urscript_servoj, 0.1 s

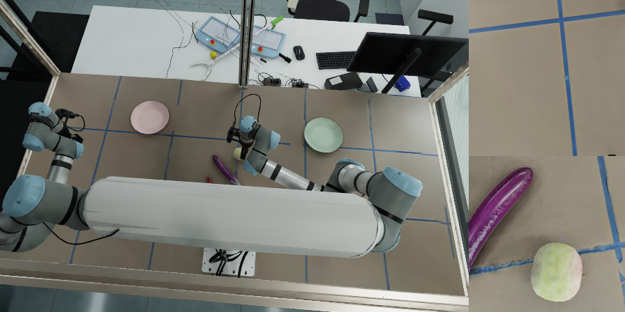R joints 35 -40 82 -94 113 -15, 492 -46 108, -1 0 -100, 98 -20 0, 87. L joints -90 -79 -102 -86 -135 7, 410 833 235, -3 2 -100, -11 -99 -2, 88. Camera -165 -14 1645, 37 2 -93, 7 -100 1
servoj([0.6032, -0.6995, 1.4395, -1.6361, 1.9756, -0.2581]) # right
rq_move(2) # right
servoj([-1.5681, -1.3868, -1.7758, -1.5023, -2.3610, 0.1247]) # left
rq_move(0) # left

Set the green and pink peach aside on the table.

servoj([0.5932, -0.6737, 1.3855, -1.6038, 1.9694, -0.2490]) # right
rq_move(0) # right
